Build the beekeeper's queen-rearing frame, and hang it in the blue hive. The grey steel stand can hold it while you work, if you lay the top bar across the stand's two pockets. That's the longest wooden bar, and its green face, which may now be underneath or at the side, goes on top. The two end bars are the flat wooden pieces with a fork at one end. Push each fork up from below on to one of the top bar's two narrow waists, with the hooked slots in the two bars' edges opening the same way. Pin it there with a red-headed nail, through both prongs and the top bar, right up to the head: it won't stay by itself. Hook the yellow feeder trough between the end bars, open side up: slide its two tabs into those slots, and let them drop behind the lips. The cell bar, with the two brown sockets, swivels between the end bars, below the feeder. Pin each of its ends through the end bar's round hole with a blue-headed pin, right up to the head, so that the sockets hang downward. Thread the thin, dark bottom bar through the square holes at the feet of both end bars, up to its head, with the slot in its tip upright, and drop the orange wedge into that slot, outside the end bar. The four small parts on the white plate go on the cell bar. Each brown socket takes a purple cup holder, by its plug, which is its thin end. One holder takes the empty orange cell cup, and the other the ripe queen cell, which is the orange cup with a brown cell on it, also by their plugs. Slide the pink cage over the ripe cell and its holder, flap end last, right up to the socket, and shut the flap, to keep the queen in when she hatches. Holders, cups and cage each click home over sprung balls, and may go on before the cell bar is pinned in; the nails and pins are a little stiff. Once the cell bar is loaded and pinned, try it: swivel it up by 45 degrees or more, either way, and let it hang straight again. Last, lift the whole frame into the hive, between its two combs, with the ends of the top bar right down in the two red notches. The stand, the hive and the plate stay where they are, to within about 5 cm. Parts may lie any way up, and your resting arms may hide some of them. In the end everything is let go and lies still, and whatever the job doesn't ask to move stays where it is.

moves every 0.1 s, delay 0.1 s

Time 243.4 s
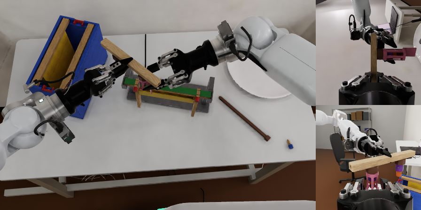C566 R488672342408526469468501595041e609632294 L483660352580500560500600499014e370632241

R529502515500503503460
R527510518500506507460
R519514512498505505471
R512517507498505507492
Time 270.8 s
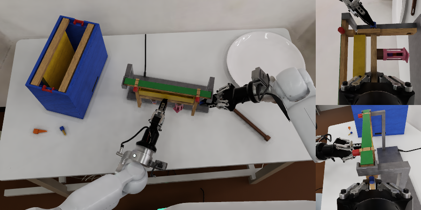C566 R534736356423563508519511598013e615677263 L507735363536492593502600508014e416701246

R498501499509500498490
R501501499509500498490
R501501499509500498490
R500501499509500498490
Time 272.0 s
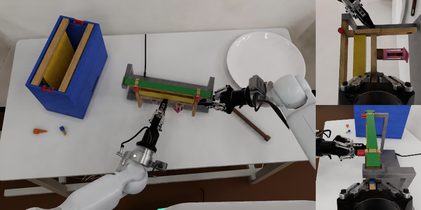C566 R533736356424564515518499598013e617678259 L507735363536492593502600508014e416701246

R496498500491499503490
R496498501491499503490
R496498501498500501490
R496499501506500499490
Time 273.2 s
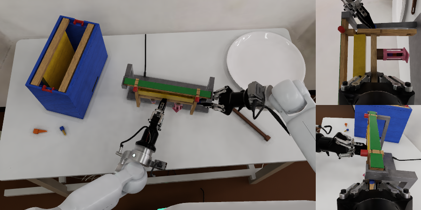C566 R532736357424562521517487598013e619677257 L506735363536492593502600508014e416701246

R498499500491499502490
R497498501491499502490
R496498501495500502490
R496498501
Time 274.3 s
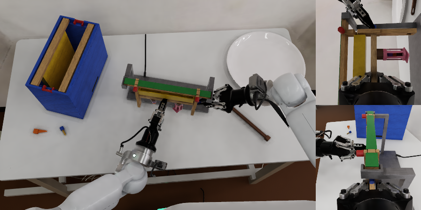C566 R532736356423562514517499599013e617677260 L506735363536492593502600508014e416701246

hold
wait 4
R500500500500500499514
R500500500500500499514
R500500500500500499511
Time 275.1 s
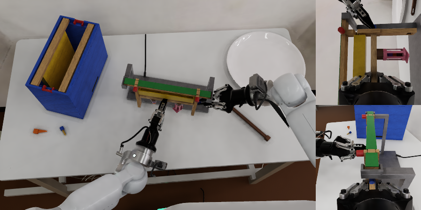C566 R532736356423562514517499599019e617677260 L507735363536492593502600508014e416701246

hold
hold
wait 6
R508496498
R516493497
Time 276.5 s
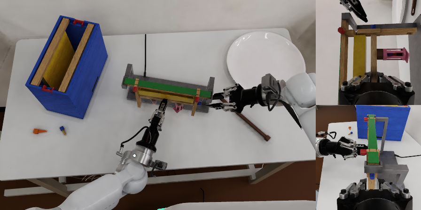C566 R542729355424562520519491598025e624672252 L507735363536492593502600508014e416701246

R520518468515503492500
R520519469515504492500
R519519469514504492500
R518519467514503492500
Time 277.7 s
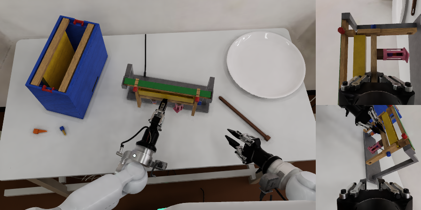C566 R556742332448546572518424562025e638657217 L507735363536492593502600508014e416701246

R479501506516504495500
R474499511515504495500
R473496517516504495500
R471494519517504495500
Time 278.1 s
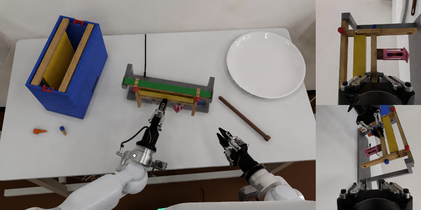C566 R548741335456532584513410541025e631670214 L507735363536492593502600508014e416701246

R471495520516505494500
R470495520516504495500
R472495519515503496500
R477498516512504496500
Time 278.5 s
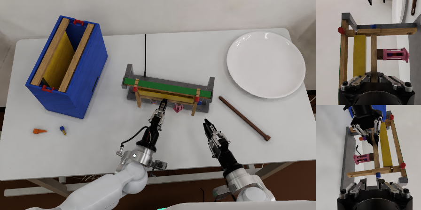C566 R536738342462513592506402517025e620685214 L507735363536492593502600508014e416701246

R481498513510503496500
R489500508505501498500
R493501507504501498500
R493499507506502498500
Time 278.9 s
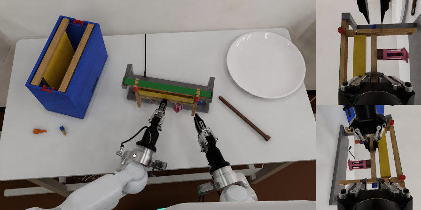C566 R530737346465503594503400505025e611693217 L507735363536492593502600508014e416701246

R492500506505502498500
R493501505504501498500
R495500505504501498500
R495501505503501498500
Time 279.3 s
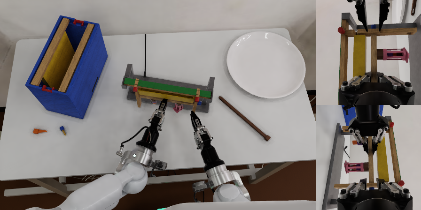C566 R527736348467497594500400497025e607696219 L507735363536492593502600508014e416701246

R494501505503501499500e487508499
R496501504503501499500e487508498
R499502502
R501503500
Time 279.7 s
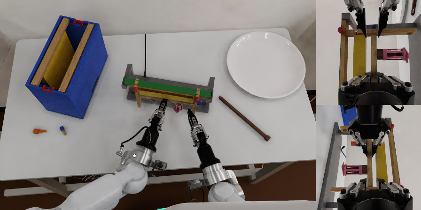C566 R524735350468494594499400493025e603699219 L507735363536492593502600508014e416701246

R502503500
R502503500
R502503500
R502501500
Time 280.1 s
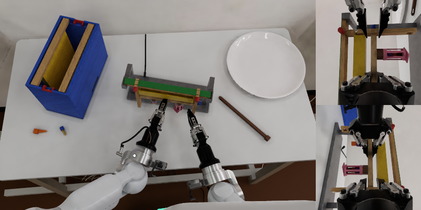C566 R524735350468494595499400493025e602699219 L507735363536492593502600508014e416701246

hold
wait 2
R500500508
R500500515
R501499516501501501500
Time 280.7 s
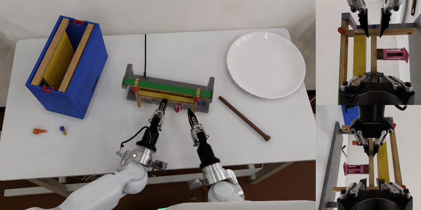C566 R524736351468494595498400493025e602700220 L507735363536492593502600508014e416701246

R500498514
R498499511
R498498510
R499499507
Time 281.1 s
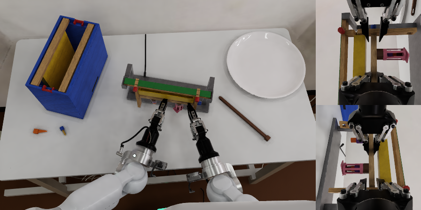C566 R524735356469493595499400492025e600701223 L507735363536492593502600508014e416701246

R498499507
R498500508
R497499508
R498500506
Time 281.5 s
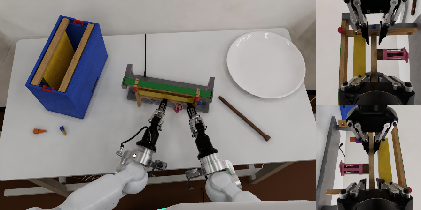C566 R524735358469493595499400492025e599702224 L507735363536492593502600508014e416701246

R499500503
hold
hold
hold
R499500501500500500475
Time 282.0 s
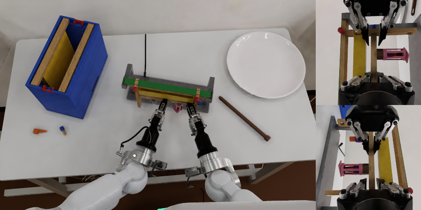C566 R523735359469493595499400492025e598702225 L507735363536492593502600508014e416701246

R499500500500500500475
R499500500500500500485
R500500500500500500487
R499500500500500500487
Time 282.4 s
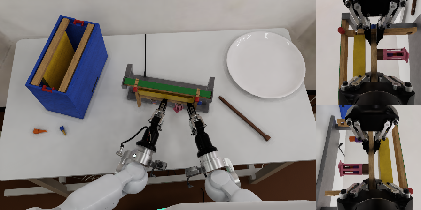C566 R523735360469493595499400492014e598702225 L507735363536492593502600508014e416701246

R499500500500500500487
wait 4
L500500500500499499514
L500500500500499499509
L501500500500500500507
hold
hold
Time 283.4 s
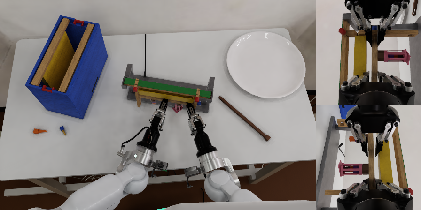C566 R523735360469493595499400492014e598702225 L507734363536491593503600508022e416702246

hold
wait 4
L495502487
L490503475
L480507472495502503510
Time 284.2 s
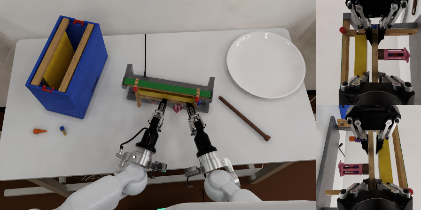C566 R523735360469493595499400492014e598702225 L505735361535491593502600509022e414701244

L475506476492503506510e463483477
L481499488495502504507e477489481
L482500491493503505500
L473504493489505509500
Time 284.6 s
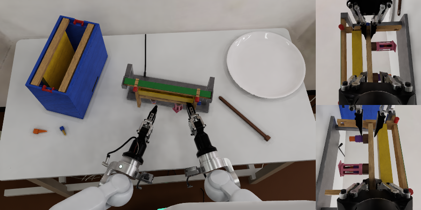C566 R523735360469493595499400492014e598702225 L497739352539505592494600497032e402695237

L477500496493503507500
L482497495493503506500e478480492
L477504491488505508500e473473491
L476500497493503506500
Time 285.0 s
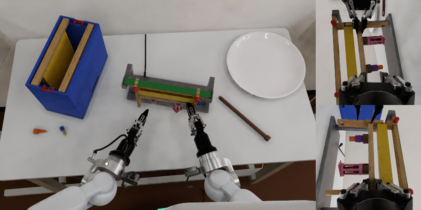C566 R523735360469493595499400492014e598702225 L487741350542522588483597485032e392686235

L480497497494503506500
L476504492489505509500
L478500498493503507500
L481498497493503506500
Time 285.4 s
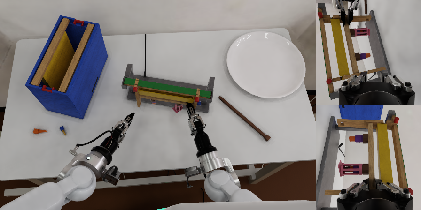C566 R523735360469493595499400492014e598702225 L476743348543537582471592473032e383674234

L476505491488505508500
L477500498493503506500
L480498498493503506500
L475505492489505509500
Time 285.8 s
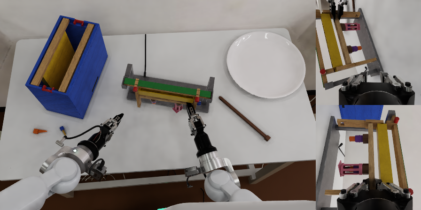C566 R523735360469493595499400492014e598702225 L467745346543552574461584463032e377665233

L478499499494503507500
L480500498493503507500
L474506492488505509500
L477500499493503506500e496491497
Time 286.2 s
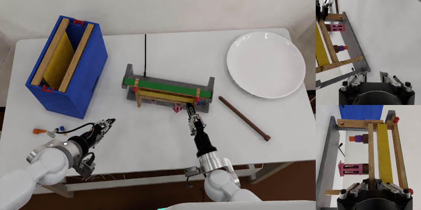C566 R523735360469493595499400492014e598702225 L458747342540567563449573454032e374658233

L477500500493503507500e498494498
L472507493489504510500
L477501500494502506500
L477501500493502506500
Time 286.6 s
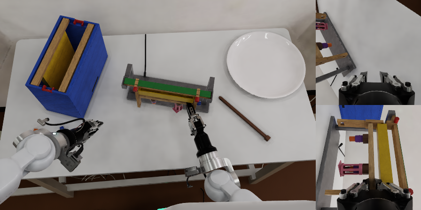C566 R523735360469493595499400492014e598702225 L446748341534579551438560449032e373654233

L470507493488504510500
L477501501494503507500
L477501501493503506500
L470506495488504510500
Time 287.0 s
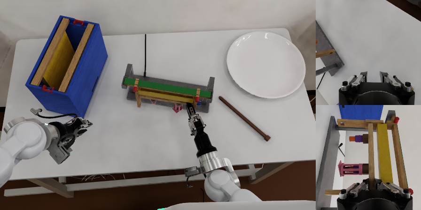C566 R523735360469493595499400492014e598702225 L438751338528588539431546445032e373653235

L477501502494502507500
L480502505493503506500
L471506503488505509500
L468503513489504510500
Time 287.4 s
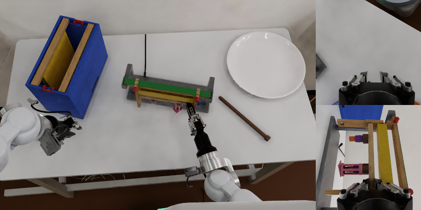C566 R523735360469493595499400492014e598702225 L427753337519595524423529444032e374653240

L472503513491503509500
L479504511492502507500
L488502507495501503500
L491502506497501503500
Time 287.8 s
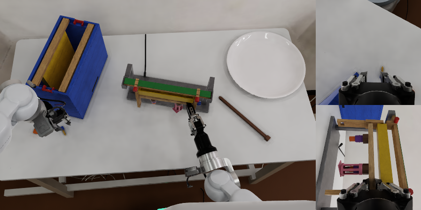C566 R523735360469493595499400492014e598702225 L417754341509599510418513445032e378656250

L488503504496501504500
L491502505496502503500
L492501505496501502500
L493501504497501502500e504493513
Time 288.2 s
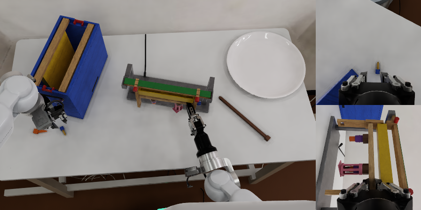C566 R523735360469493595499400492014e598702225 L413755342504600505416506446032e380657254

L494502504498501502500e503491512
L493501503497501503500
L494501503497501502500
L497501503
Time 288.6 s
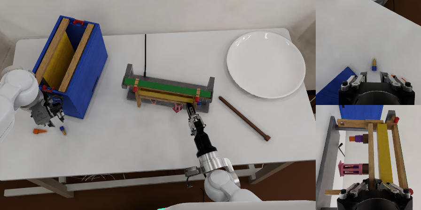C566 R523735360469493595499400492014e598702225 L410755343501600501415501447032e381655259

L498501500
L500501499e500494504
Le500494504
hold
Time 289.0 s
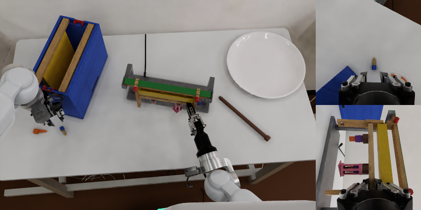C566 R523735360469493595499400492014e598702225 L409755344500600500415500448032e382654260

hold
hold
hold
hold
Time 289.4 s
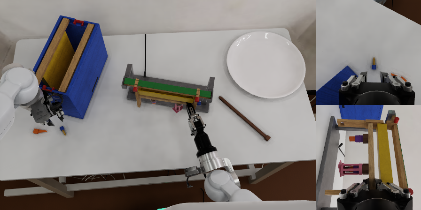C566 R523735360469493595499400492014e598702225 L409755344500600500415500447032e381654260

hold
hold
hold
L500509500
L499518499
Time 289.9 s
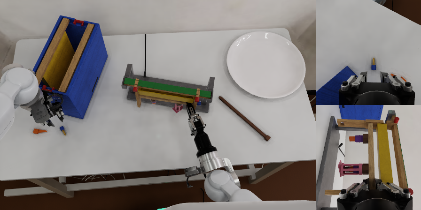C566 R523735360469493595499400492014e598702225 L409756344500600500415500447032e382654260

L499523496
L500520496
L500515498e503499506
L500512499e503496507
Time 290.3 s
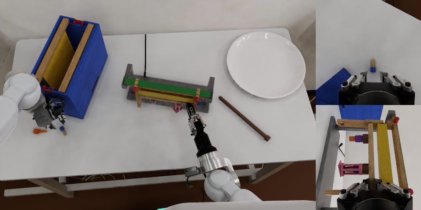C566 R523735360469493595499400492014e598702225 L409763343501600500415501447032e383656261

L499509499
L500508500
L501506500
L501507499
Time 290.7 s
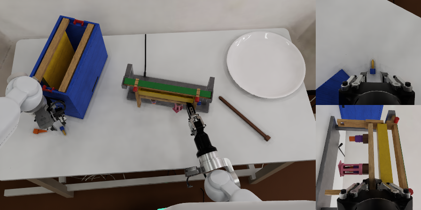C566 R523735360469493595499400492014e598702225 L408766343501600500415500447032e383655262

L501508499e503497507
L500509499e503496508
L499505500
hold
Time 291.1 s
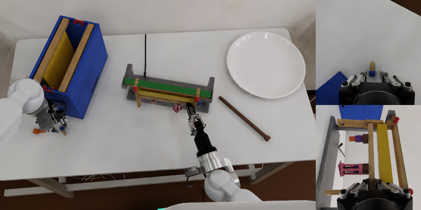C566 R523735360469493595499400492014e598702225 L408769343501600500415500447032e384655264

hold
hold
hold
hold
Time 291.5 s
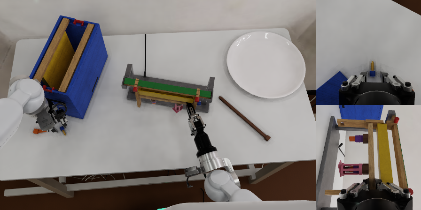C566 R523735360469493595499400492014e598702225 L409769343500600500415500447032e384655264

L500500500499500501468
L500500500499500501468
L501500500500500500480
L500500499500500500487
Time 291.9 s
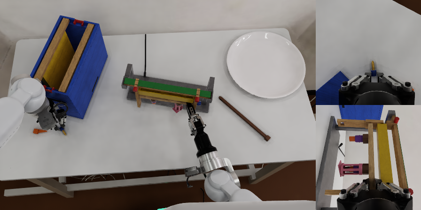C566 R523735360469493595499400492014e598702225 L409769343500600499415500447014e384655264

L499500499500500500487
L500500499500500500487
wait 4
L500484499
L501469499
L506473498501491500490
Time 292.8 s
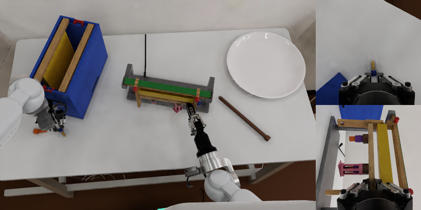C566 R523735360469493595499400492014e598702225 L408766342500600498415499447014e383654263

L512487492501483500490
L513499484500482499490
L512501483500482499490
L511500484500482500490
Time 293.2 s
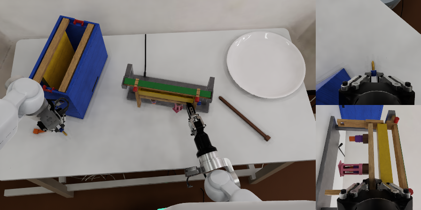C566 R523735360469493595499400492014e598702225 L412761338500600500430500428014e380651259

L514500484500482500490
L514500484500482499490
L513501484500482499490
L511500485500482500490
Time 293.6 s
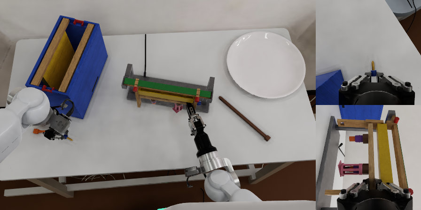C566 R523735360469493595499400492014e598702225 L416761332500600500453500412014e378651255

L512500484499482500490
L513500484500482499490
L512501485500482499490
L512501484500482500490
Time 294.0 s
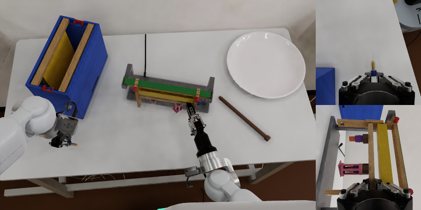C566 R523735360469493595499400492014e598702225 L420762326500600499480499402014e377652252

L513500485500482500490
L510506490500489499490
L505510496500495499490
L502511498500497500490
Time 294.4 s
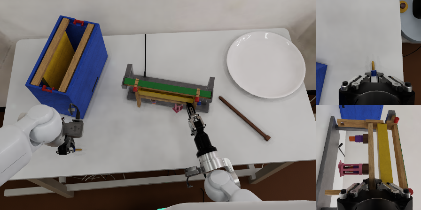C566 R523735360469493595499400492014e598702225 L424763321500600499500499400014e377653249

L502509500500497500490
L501508499
L500508500
L500508501
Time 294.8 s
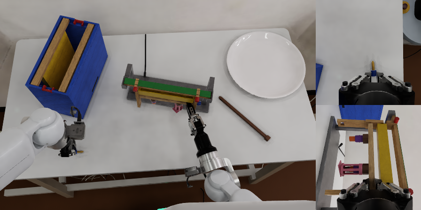C566 R523735360469493595499400492014e598702225 L424767320500600499504499400014e377655249

L501508501
L501506500
L501503500
hold
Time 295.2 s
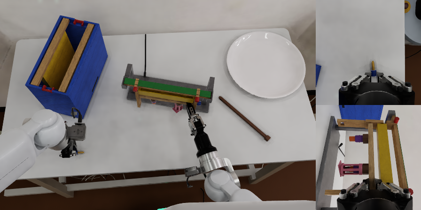C566 R523735360469493595499400492014e598702225 L424769320500600499504499400014e378656250

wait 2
L500501501501500500520
L500500501501500500520
L500500499500500500516
hold
